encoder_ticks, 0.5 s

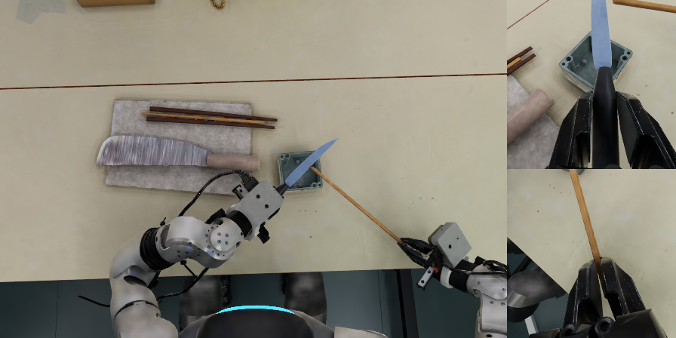R joints 43 -65 -27 -3 39 -7 64, 147 -277 61, 45 59 -66, 79 -61 -1, 6. L joints -41 27 -33 -38 -90 72 54, 236 -37 90, 52 -60 -61, -76 -65 -2, 20. Camera 148 4 850, 18 0 -98, -1 -100 0
2539,1304,1737,2016,2491,1964,2776,6,1581,2354,1675,1619,1020,2866,2666,20

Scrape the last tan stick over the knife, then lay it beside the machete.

2554,1289,1707,1990,2513,1993,2772,3,1590,2379,1692,1605,1031,2869,2628,0
